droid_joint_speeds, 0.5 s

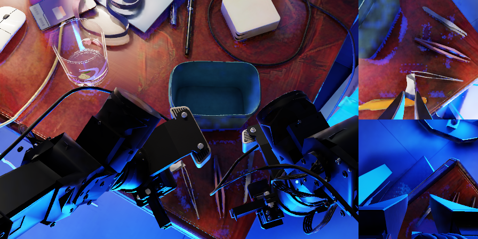R joints 25 99 69 -58 1 8, 280 -170 49, 0 0 -100, -30 95 0, 31. L joints -38 110 71 -23 13 23, 331 -7 38, 21 -46 -86, -90 -44 2, 12. Camera 159 -5 689, 36 -3 -93, 1 -100 4

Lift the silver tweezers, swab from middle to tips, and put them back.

[0.49, 0.41, 0.46, -0.06, 0.01, 0.49, 0.65, 0.78, 0.03, -0.03, 0.18, 0.92, 0.72, 0.91]
